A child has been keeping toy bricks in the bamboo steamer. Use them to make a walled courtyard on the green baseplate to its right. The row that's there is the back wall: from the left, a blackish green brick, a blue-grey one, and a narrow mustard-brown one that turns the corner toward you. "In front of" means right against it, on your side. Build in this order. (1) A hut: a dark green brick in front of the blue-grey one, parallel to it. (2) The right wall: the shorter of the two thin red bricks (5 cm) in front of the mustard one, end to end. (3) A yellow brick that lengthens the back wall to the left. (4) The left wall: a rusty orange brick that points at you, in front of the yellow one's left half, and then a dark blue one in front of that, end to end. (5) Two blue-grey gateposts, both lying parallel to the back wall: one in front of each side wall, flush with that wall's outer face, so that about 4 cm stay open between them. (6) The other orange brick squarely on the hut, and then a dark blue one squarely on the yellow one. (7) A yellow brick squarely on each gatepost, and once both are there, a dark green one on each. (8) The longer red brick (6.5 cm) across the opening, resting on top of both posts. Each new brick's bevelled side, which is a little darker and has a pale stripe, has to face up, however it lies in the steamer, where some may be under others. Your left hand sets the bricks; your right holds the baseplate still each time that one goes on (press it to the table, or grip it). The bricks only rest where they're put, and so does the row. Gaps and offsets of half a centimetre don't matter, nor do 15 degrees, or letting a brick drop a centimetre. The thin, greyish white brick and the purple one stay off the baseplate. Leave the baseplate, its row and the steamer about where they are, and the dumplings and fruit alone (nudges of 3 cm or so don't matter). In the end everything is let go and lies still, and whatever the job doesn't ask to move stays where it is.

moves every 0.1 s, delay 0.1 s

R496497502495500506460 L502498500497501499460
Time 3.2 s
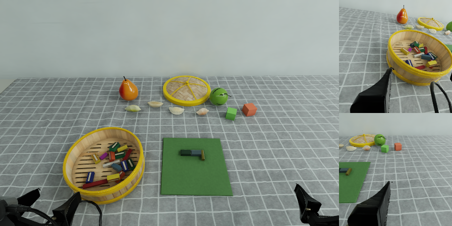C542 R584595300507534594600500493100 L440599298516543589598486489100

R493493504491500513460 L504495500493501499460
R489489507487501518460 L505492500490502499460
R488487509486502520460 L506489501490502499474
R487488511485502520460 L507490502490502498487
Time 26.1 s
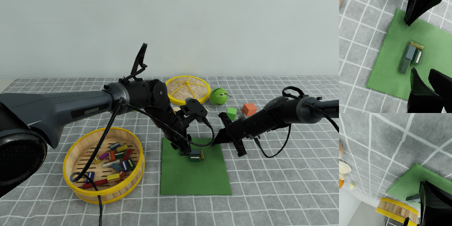C542 R538623350439579509530533411000 L513609337536593504537490408024

L478482504497476505500
L477485503497476505500
L476487503498476504500
L474489502498476504500
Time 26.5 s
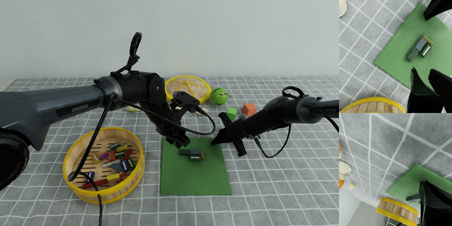C542 R538623350439579509530533411000 L507605339528595510561490422024

L473492502498475504500
L472493502498475504500
L472493503499474504500
L471493503500474504500
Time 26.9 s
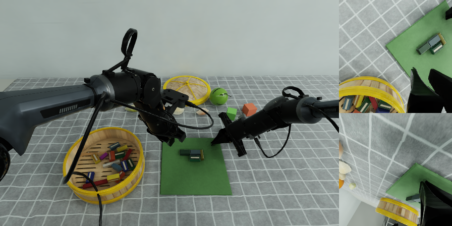C542 R538623350439579509530533411000 L500604339521597514580492441024

L471494503501474504500
L471494503501474503500
L471495503502474503500
L471494504503474502500
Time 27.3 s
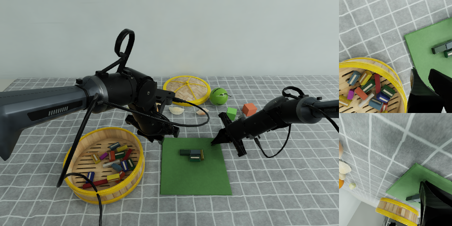C542 R538623350439579509530533411000 L492604340512598519594495466024

L470495504504474502500
L470495505504475502500
L471496505505475501500
L472496506506475501500
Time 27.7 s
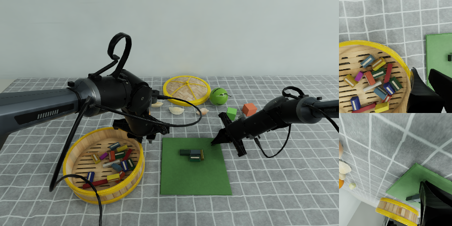C542 R538623350439579509530533411000 L483605341502597523600499493024

L473497506507474500500
L474498507508475500500
L482496506507483499500
L484498506507484499500
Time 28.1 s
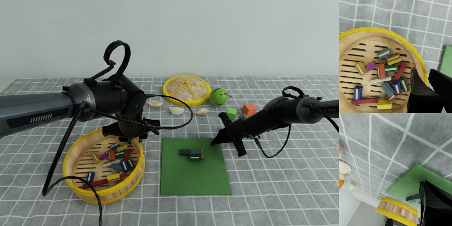C542 R538623350439579509530533411000 L475606341494596528598501520024

L486499506507485499500
L485500506507485499500
L489498505505490500500
L491498505505492500500
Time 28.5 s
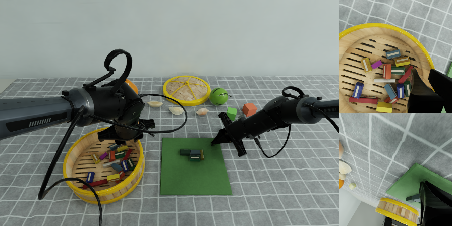C542 R538623350439579509530533411000 L471607342489594531594500535024

L492499505505492499500
L491501504505491499500
L491502504505491499500
L491502505505491500500
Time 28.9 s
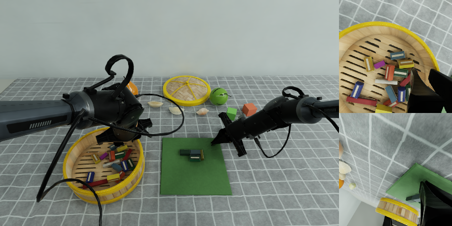C542 R538623350439579509530533411000 L469608343486593533590498544024

L493501504504493500500
L495500504503496500500
L497500503
L498500502
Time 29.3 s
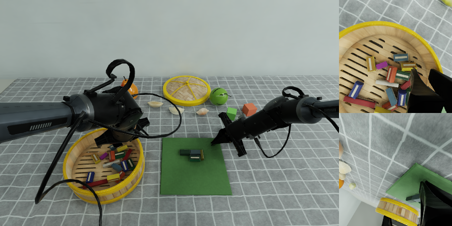C542 R538623350439579509530533411000 L467609343484592536587496550024

L498499502
L497499502
L498500502
hold
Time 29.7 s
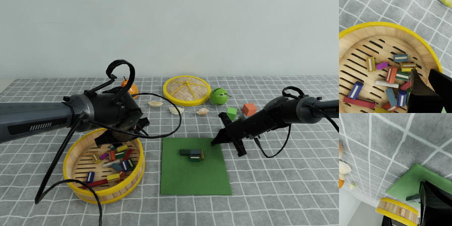C542 R538623350439579509530533411000 L467609344484592536587496550024

hold
hold
hold
L500505502500500500495
L501510504500500500495
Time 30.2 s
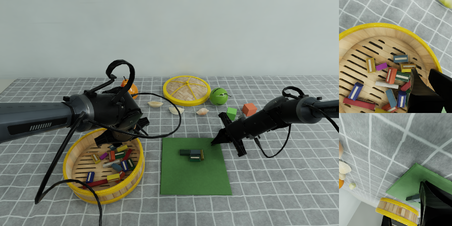C542 R538623350439579509530533411000 L467609344484592537587495550023

L503516506500499500490
L504520508500499500490
L504520508500499500492
L504518508500500500495
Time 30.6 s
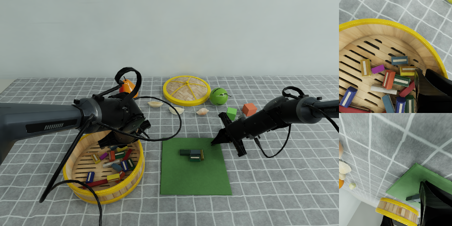C542 R538623350439579509530533411000 L467614346483592536586496550009

L503513507500500500495
L502509506
L501503505
L500500504
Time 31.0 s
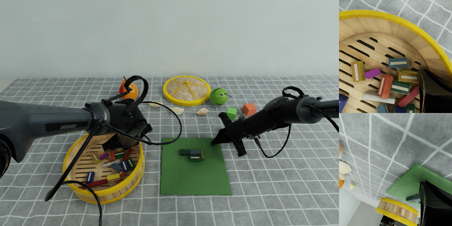C542 R538623350439579509530533411000 L468619347483592535586497550000

L497498503
L495498503
L493498502
L492498502
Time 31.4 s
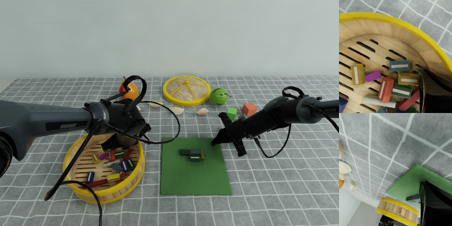C542 R538623350439579509530533411000 L466619348483592535586496551000

L495497501
L497496501
L499488499500504500500
L501480498500507500500
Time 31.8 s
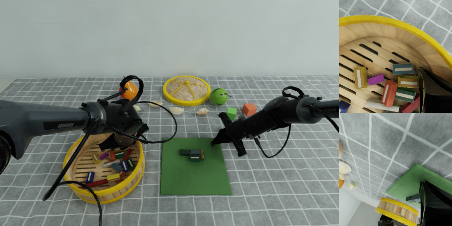C542 R538623350439579509530533411000 L465620348483592535586496551000

L502479498499514499500
L503482497499519499500
L502486496499523499500
L504488496500524499500
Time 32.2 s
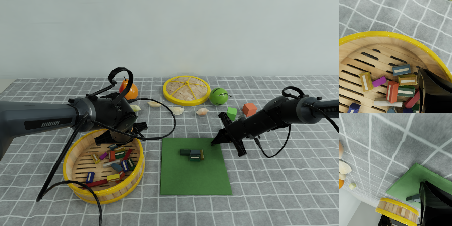C542 R538623350439579509530533411000 L465615348488592536593497538000

L506488497500525499500
L507488497501525499500
L507488496502525498500
L507489495503525498500
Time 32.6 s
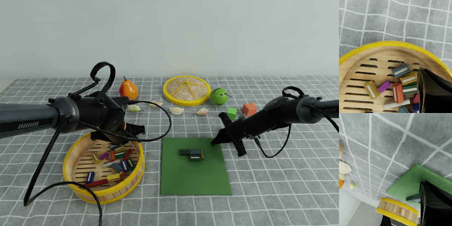C542 R538623350439579509530533411000 L465613346498593537599497511000

L507490494504525498500
L507491494505525499500
L508492495506524499500
L508492495506524499500
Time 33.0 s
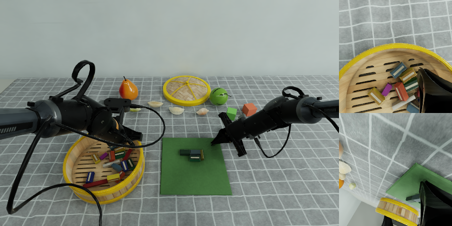C542 R538623350439579509530533411000 L467612344509592537599497484000

L508491495507524498500
L507491495508524498500
L507491495509524498500
L507491496509524499500
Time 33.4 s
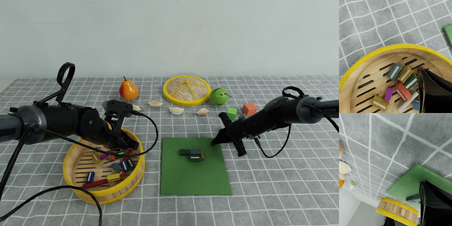C542 R538623350439579509530533411000 L468612341520591537591497458000

L506491498507516499500
L505492501505508499500
L504492502504502498500
L503493502503500498500
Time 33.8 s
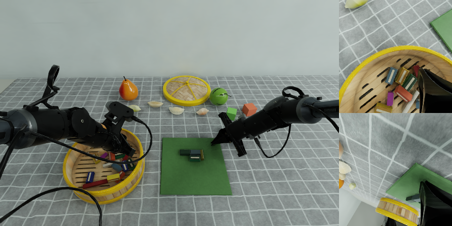C542 R538623350439579509530533411000 L469612339526589537582499443000

L502493502503500498500
L502493502
L502494502
L501496501
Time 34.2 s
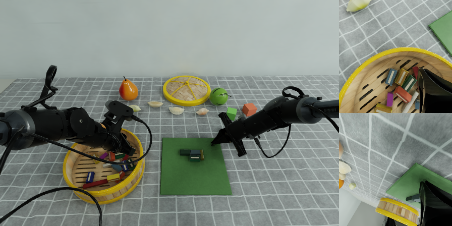C542 R538623350439579509530533411000 L470610340528588539582499443000

hold
hold
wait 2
L501503501497497502517
L502507502495493503517
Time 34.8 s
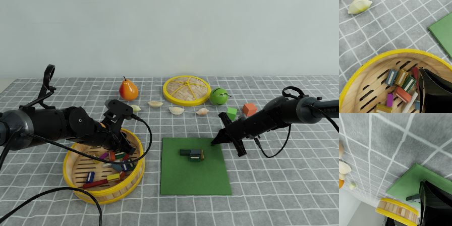C542 R538623350439579509530533411000 L470610340528587540583499444003

L502509504494490504511
L504512503492489505500
L503514503494493504500
L503516503496496502500
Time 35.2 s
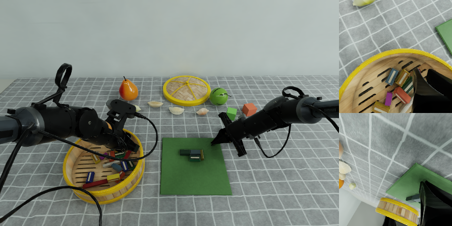C542 R538623350439579509530533411000 L470612341521590539588500453017

L503512502
L504511503
L504511504
L504512504
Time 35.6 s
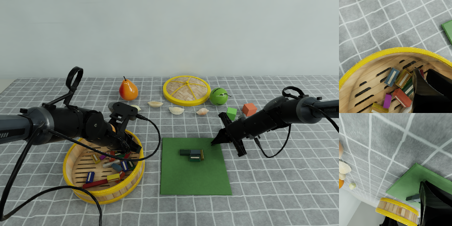C542 R538623350439579509530533411000 L470615342519591537589500455017

L504510502
L504510502
L504511501
L504512501
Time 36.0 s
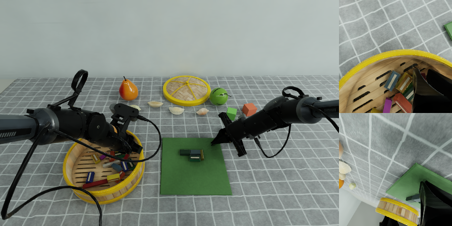C542 R538623350439579509530533411000 L470617343519591538589500455017

L503510500
L503508499
L502507498
L502507498
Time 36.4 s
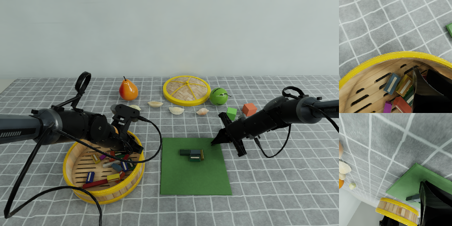C542 R538623350439579509530533411000 L470618344519590538589500455017

L502507498
L502507498
L502505498
L501503499
hold
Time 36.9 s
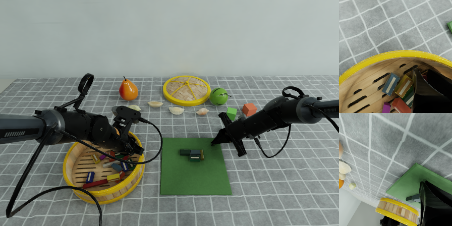C542 R538623350439579509530533411000 L471619343519591537589500455017

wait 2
L500500500500500500495
L500500500500500500495
L500500500500500500493
L500500500500500500494
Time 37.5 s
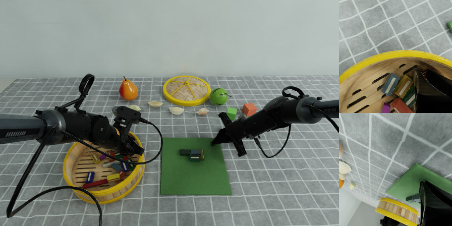C542 R538623350439579509530533411000 L471619343519591537589500455011

L500500500500500500495
L500500500500500500495
L500500500500500500495
L500500500500500500505
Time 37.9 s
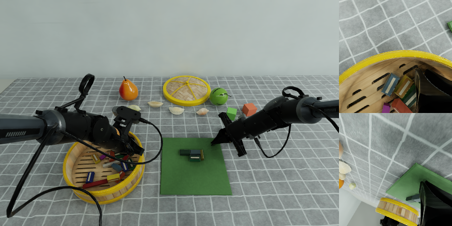C542 R538623350439579509530533411000 L471619343519591537589500455009

hold
hold
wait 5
L501485498501500500500
L501470496503500499500
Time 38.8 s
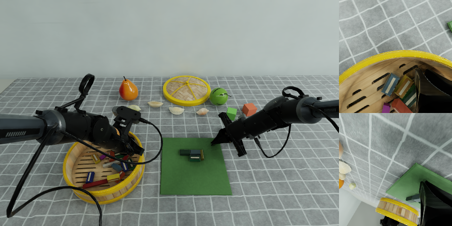C542 R538623350439579509530533411000 L471619343519591537589500455009

L504449493509499496500
L506433492515498494500
L514431485517500491500
L518436478516502491500
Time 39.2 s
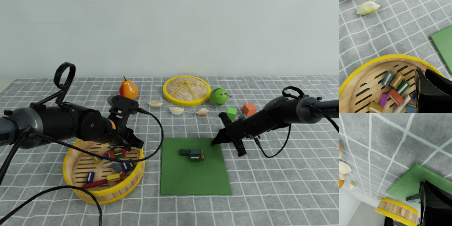C542 R538623350439579509530533411000 L473604341523586546589500455009

L523454472511505492500
L526468470507507494500
L527478469505508495500
L518486478503505497500
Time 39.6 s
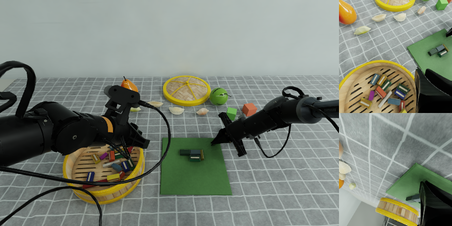C542 R538623350439579509530533411000 L482590333533577554586498449009

L518492478502506497500
L522495475501507498500
L527496470500509497500
L520494479501507498500
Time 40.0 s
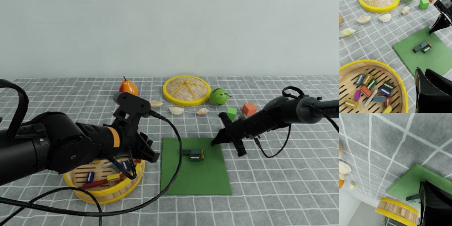C542 R538623350439579509530533411000 L489589324540576551581497442009

L519500479500506499500
L521506477499507500500
L525511473497508501500
L518509481498506501500
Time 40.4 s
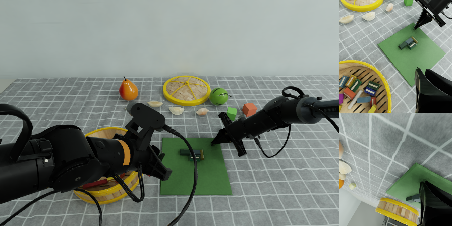C542 R538623350439579509530533411000 L496590317544576547577495436009

L516517484497505503500
L516525485496504505500
L518532483494504506500
L513524488496503505500
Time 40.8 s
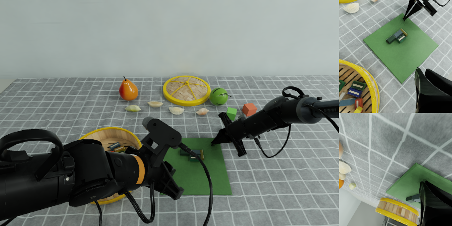C542 R538623350439579509530533411000 L503597309544580540572495430009

L510526490496502505500
L509529492496501506500
L510532492496501507500
L508528493496501507500
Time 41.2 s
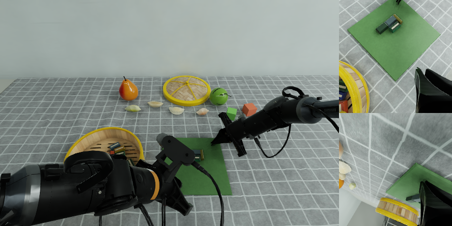C542 R538623350439579509530533411000 L506607305539586534570496429009

L508521495497501505500
L508515497499500503500
L508511499500500502500
L508507500500500501500
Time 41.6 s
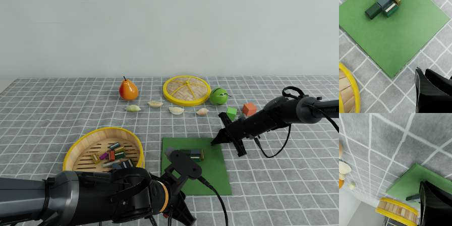C542 R538623350439579509530533411000 L507616302532590529570498428009

L508505501
L508503501500500500500
L508503501
L508503501500500500500
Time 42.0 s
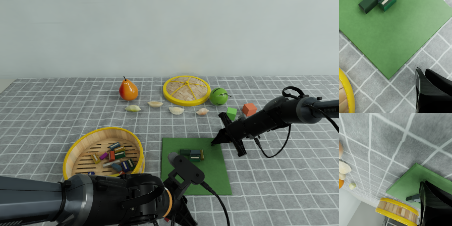C542 R538623350439579509530533411000 L508620301530591528570499428009

L507503502
L507500502
L506497503
L506496503
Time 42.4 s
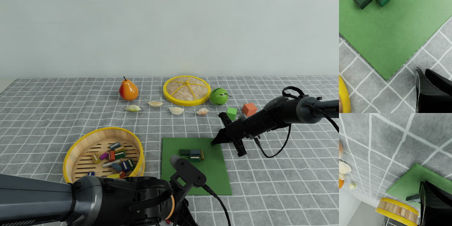C542 R538623350439579509530533411000 L508622301529592527570499428009

L505495504
L505495503
L505495503
L504496503
L503497502
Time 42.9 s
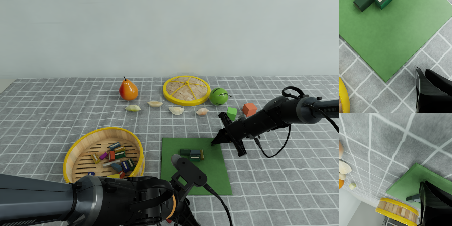C542 R538623350439579509530533411000 L509621301530591528570499428009

L501499501
hold
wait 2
L500503500500500501500
L500506501
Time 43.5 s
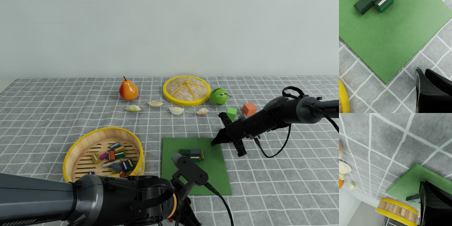C542 R538623350439579509530533411000 L510621302530591528570499428009

L500506501
L500507500
L500507500
L499506500
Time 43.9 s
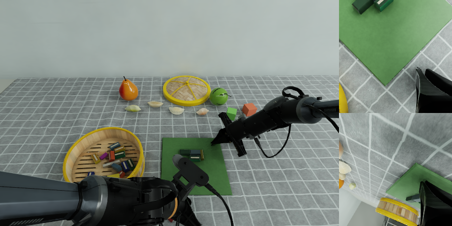C542 R538623350439579509530533411000 L510622302530591529569500428009

L498505499
L497504499
L496504499
L496504499
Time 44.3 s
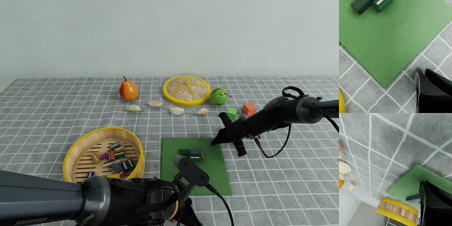C542 R538623350439579509530533411000 L511623302531591529569499428009

L496504498
L496503499
L496503499
L498502499
L498501500
hold
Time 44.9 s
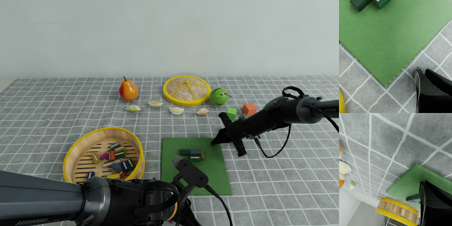C542 R538623350439579509530533411000 L510623302530591528569500428009

hold
L500500500500500501540
L500500500500500501540
L500500500500500501537
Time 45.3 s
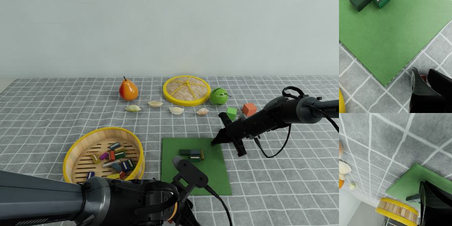C542 R538623350439579509530533411000 L510624302530591528569500428031

L500499500500500501517
L500499500500500501506
hold
hold
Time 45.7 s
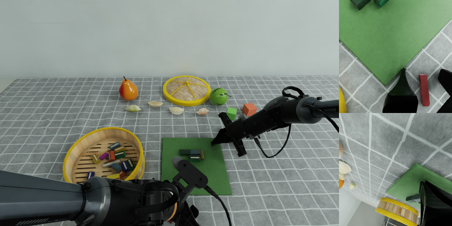C542 R538623350439579509530533411000 L510624302529592528569500428058

L502499501
L502499500
hold
L499491498501502501500
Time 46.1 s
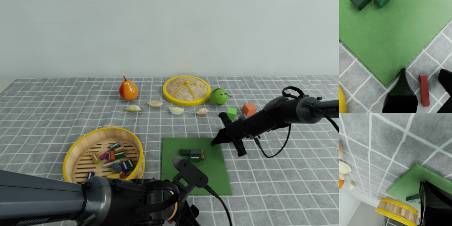C542 R538623350439579509530533411000 L510624302529592528569501428058

L497483497502504503500
L497483497504510506500
L499485498505514508500
L499489498505518510500
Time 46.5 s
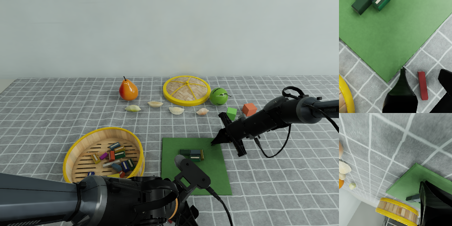C542 R538623350439579509530533411000 L509621301525592528564506424058

L499491499505520511500
L499491499505520512500
L500491499505520512500
L499492498504521512500
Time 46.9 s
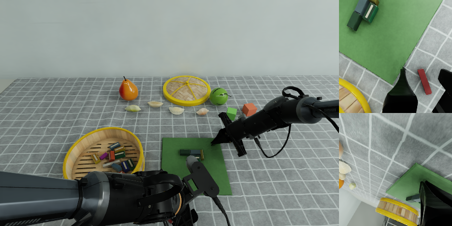C542 R538623350439579509530533411000 L509619301520594528545517412058

L498494498503521512500
L498496497502521513500
L498497497502521513500
L498498496501521513500
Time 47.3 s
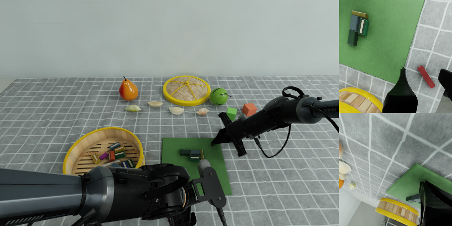C542 R538623350439579509530533411000 L509616300514595528520525405058

L497498496500521513500
L497498496499521513500
L497498496499521512500
L497498495499521512500
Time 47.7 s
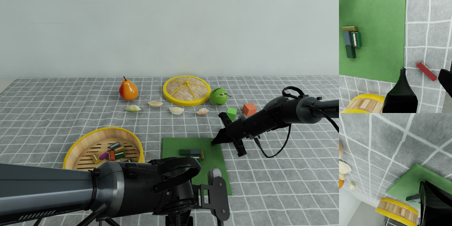C542 R538623350439579509530533411000 L509616299506597525494526404058

L496499495498521512500
L496499495497521512500
L496499495496521512500
L496499495496521512500
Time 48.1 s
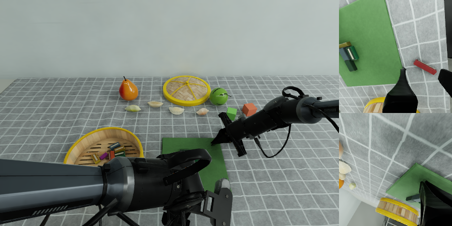C542 R538623350439579509530533411000 L508615298500597522468521408058

L496499496495521511500
L496500496495521511500
L496500496494521511500
L495501497493521511500
